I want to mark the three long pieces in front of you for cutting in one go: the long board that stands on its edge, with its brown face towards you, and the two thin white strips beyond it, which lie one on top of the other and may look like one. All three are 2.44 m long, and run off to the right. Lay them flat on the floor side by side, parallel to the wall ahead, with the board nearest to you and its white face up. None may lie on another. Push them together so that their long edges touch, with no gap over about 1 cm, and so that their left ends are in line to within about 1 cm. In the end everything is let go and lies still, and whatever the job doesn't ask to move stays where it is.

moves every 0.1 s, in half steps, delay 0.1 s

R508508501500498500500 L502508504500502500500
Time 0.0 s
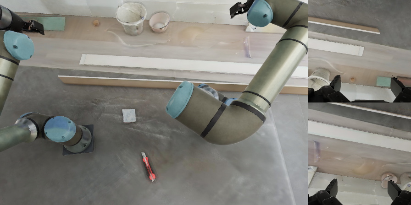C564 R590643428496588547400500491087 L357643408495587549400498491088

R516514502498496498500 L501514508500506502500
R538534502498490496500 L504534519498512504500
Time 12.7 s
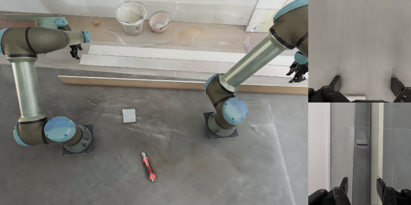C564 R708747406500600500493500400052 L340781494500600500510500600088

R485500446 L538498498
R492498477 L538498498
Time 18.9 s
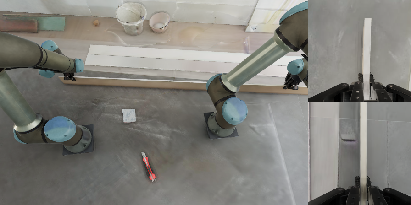C564 R706759398500600500493500400011 L349760423500600500507500600011

R511478509 L511480515
R524480522 L523482528
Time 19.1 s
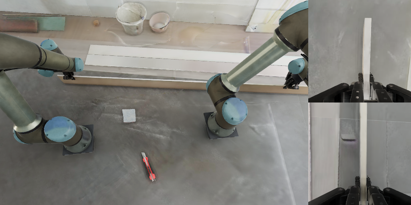C564 R706758399499600500493500400011 L349758424500600500507500600011

R531484531 L532486539
R544490543 L545494557
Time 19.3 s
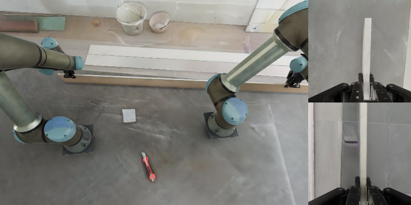C564 R708756401500600500493500400011 L351756427500600500507500600011

R550498547500502498490 L552500565498502500490
R557500554 L557504574
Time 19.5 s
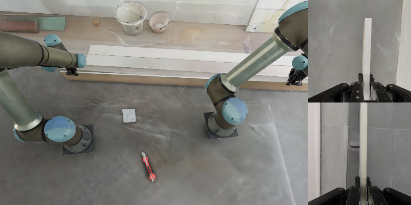C564 R712755405500600500493500400011 L355756432500600500507500600011

R559502556 L559504574
R559502556 L559506574
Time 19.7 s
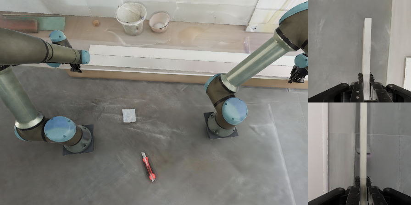C564 R717756410500600500492500400011 L360756439500600500508500600011

R559502556500502500490 L559504574500502500490
R557502556 L557504572
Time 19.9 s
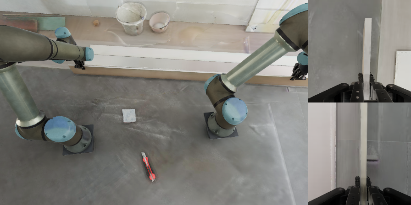C564 R722756415500600500492500400011 L366757445500600500508500600011

R555502554 L557504570
R548500547 L548504559
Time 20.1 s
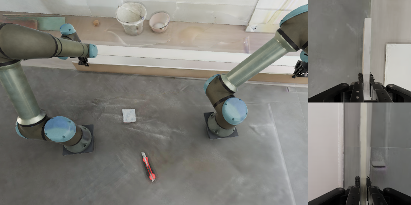C564 R727757420500600500491500400011 L371757452500600500509500600011

R540500538 L541504550
R527500527500502500490 L527502535
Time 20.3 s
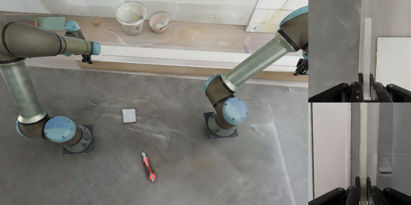C564 R731757424500600500491500400011 L375757457500600500509500600011

R520500518 L520502524
R509498509 L509502511
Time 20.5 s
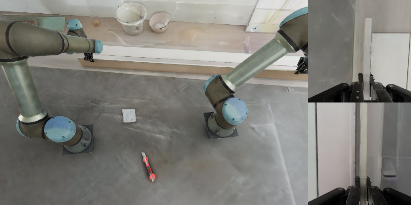C564 R734757426500600500491500400011 L378757460500600500509500600011

R506496505 L506502505
hold
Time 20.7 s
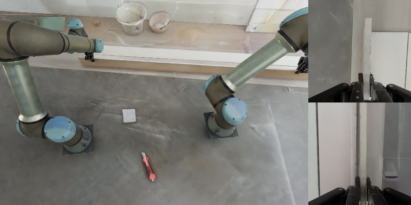C564 R734757427500600500490500400011 L378757461500600500509500600011

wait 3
R502500496508500499490 L500502496508502499490
R503504490516500498490 L501504490516502500490
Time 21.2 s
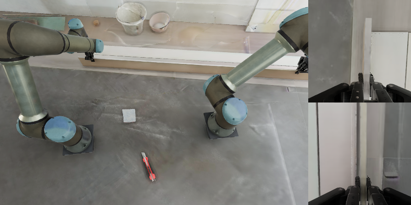C564 R735757427500600500490500400011 L379758461500600500509500600011

R502510480530500497490 L502508480530502497490
R503512474539500496490 L502510476539500496490
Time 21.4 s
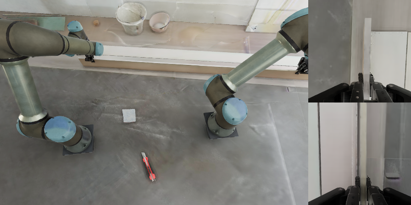C564 R735758426501600507490507401011 L379758460500600506510494599011

R501514468547500495490 L499512470547500495490
R499512468549500495490 L499510470549500495490
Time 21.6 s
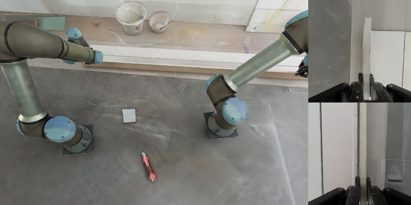C564 R735759424502598520490520402011 L379760458502598519510481598011

R497512468551500495490 L497510470553500495490
R497512470551500495490 L495514469551500495490
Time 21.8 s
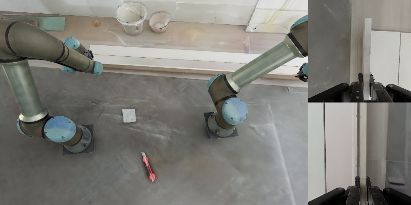C564 R735760421504594535491535407011 L379760455504594535509465593011

R497516470551500495490 L495516469551500497490
R497520472553500495490 L495516469551500497490
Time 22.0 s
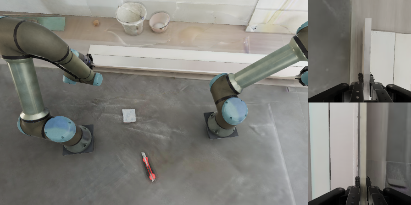C564 R735761418505587550492550414011 L379762453505587550509450586011

R497520472549500495490 L495518471549498497490
R497520474547500495490 L495520473545498494490
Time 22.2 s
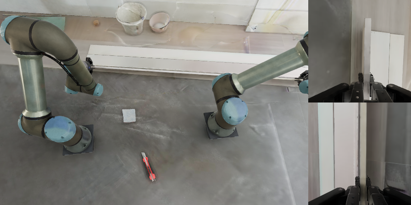C564 R735763415506577563493563423011 L378763450506577563508436577011

R496522478530500497514 L496520478530500497514
R498522482518500500512 L496520480516500500512
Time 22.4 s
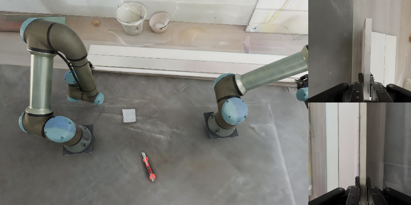C564 R734764413508568573494573432011 L378765448507568573506426567011

R497524486504500500522 L496522483504500500522
R495526489502500500515 L497524488500500500513
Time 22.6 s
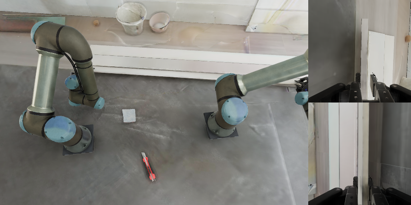C564 R734766412508565576494576436021 L378767446507564576507424564022

R497530492500500500516 L497526490500500500517
R495532491500500502508 L497526494500500500508
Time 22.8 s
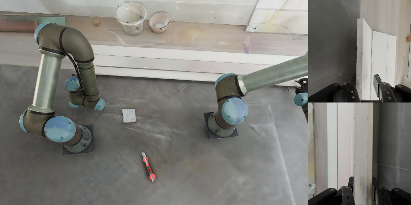C564 R734768411508564576494576436033 L378769445507564576506424564033

R496528483500500502507 L496520483500500500507
R497520474 L496514476
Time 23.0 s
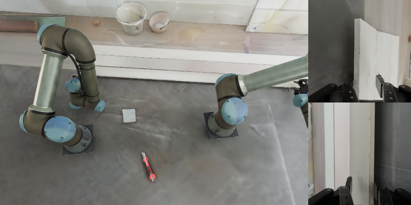C564 R734770410508565576494576436040 L378771445507564576506424564041

R495512467496500500500 L495508465
R491508469492500501500 L495504465496500502500
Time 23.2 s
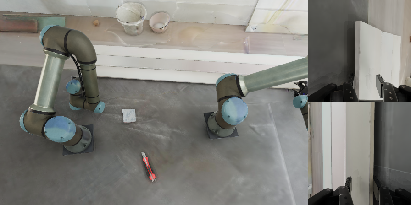C564 R734772408508565576494576436041 L377773442508565576507424564041

R492508481476500504508 L494502475486500503500
R495508493461500506508 L493502485478500502500
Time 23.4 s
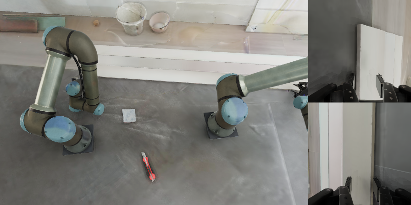C564 R734772405508568573494574433041 L377773439507566575507425566041

R495510506449500505514 L496502496474498501500
R497510508449500505507 L496502498474498501500
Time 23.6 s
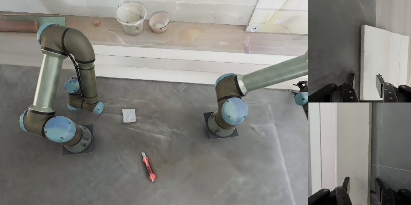C564 R733773405506577564493564423048 L377774438507572569507430571041

R497514512449500505513 L498502502472500503500
R499516514449500505507 L498502504472500503500
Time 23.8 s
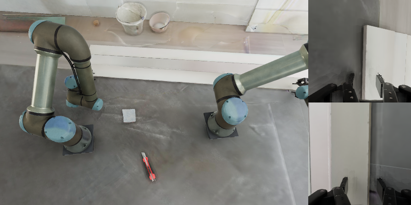C564 R733774406505586550492550414054 L377774438506578563508437577041

R499516512457500504510 L499500506478500502500
R499514508468500503500 L498500504484500502500
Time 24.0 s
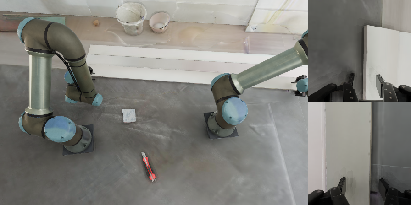C564 R733775407504593536492536407061 L377774438505583555508444583041

R498508504484500502500 L498500502492500501500
R496508502494500503500
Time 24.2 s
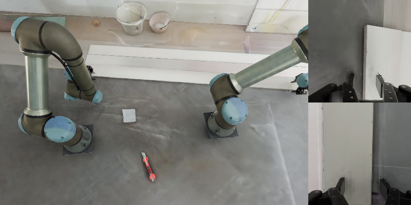C564 R734775408504596527491528404065 L377775439505586551509448585041

R496508498
R498506498
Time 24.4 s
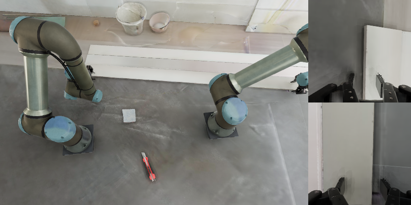C564 R734775408503597526491526404065 L377775439505586551509449586041

R496508498
R496506498
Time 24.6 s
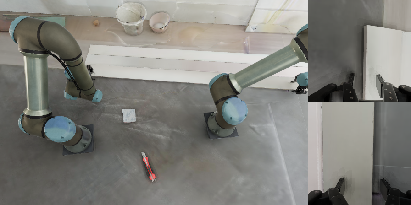C564 R734775408503596526491526404065 L377775439505586551509449586041

R496506498
R496506498
R496506498
R496506498
R496506498
R496504498
hold
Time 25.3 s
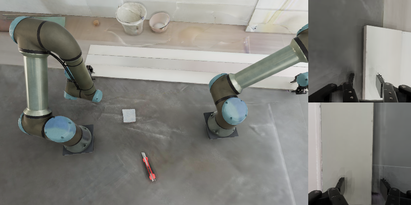C564 R733776408502597526491526404065 L377775439505586551509449585041

hold
hold
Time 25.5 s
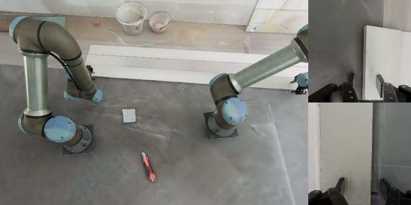C564 R733776408502597526491526404065 L377774439505586551509449585041

hold
R502500504 L499500506
R501500508 L501500510
R503500514 L502500520
R502500518 L505500527
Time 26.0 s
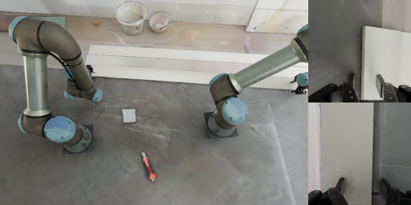C564 R733776408502597526491526404065 L376774440504586551509449585041

R504500520 L505500531
R502500520 L505500531
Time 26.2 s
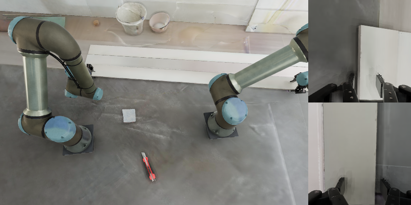C564 R733776410502597526491526404065 L377774442504586551509449585041

R502500520 L505500529
R502500520 L505500531
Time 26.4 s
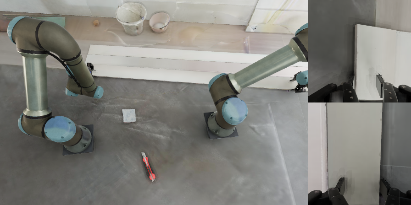C564 R734776412502597526491526404065 L377774445504586551509449586041

R504500522 L505500531
R504500522 L505500531
